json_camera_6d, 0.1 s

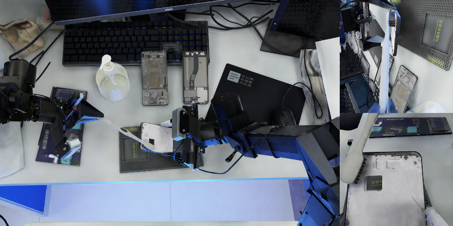R -5 67 852, -91 16 39, 2 -91 41, 74. L -166 7 770, 83 13 55, -54 41 73, 7. Camera 866, 1 -39 -92
{"right": {"position": [-0.005, 0.067, 0.852], "rotation": [-0.420, -0.378, -0.825, 0.017, -0.912, 0.410], "gripper": 0.074}, "left": {"position": [-0.166, 0.007, 0.770], "rotation": [0.134, 0.902, -0.410, -0.545, 0.412, 0.730], "gripper": 0.007}}

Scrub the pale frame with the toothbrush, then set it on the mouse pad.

{"right": {"position": [-0.005, 0.067, 0.852], "rotation": [-0.420, -0.379, -0.825, 0.018, -0.912, 0.410], "gripper": 0.033}, "left": {"position": [-0.169, -0.025, 0.782], "rotation": [0.165, 0.947, -0.275, -0.566, 0.320, 0.760], "gripper": 0.000}}
